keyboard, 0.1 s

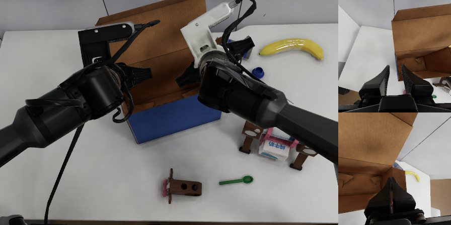R 59 597 392, 2 71 71, 88 -36 33, 0. L -150 559 319, -15 82 55, 98 3 21, 31. Camera 851, -5 92 40, 100 5 0

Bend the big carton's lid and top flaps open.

L> x1
